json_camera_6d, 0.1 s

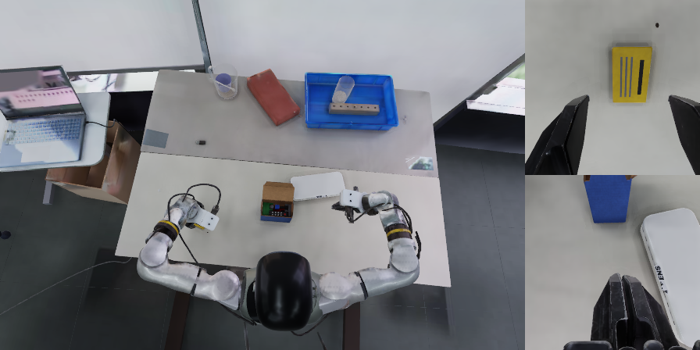R 239 107 967, -67 19 72, 9 -94 33, 0. L -226 151 1021, 0 31 95, -41 86 -29, 55. Camera 1084, 1 -32 -95
{"right": {"position": [0.239, 0.107, 0.967], "rotation": [-0.734, -0.291, -0.614, 0.094, -0.938, 0.332], "gripper": 0.000}, "left": {"position": [-0.226, 0.151, 1.021], "rotation": [0.910, 0.393, -0.130, -0.414, 0.864, -0.286], "gripper": 0.055}}

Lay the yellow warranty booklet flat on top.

{"right": {"position": [0.239, 0.107, 0.967], "rotation": [-0.734, -0.291, -0.613, 0.093, -0.938, 0.333], "gripper": 0.000}, "left": {"position": [-0.234, 0.155, 1.025], "rotation": [0.907, 0.402, -0.127, -0.421, 0.857, -0.297], "gripper": 0.056}}
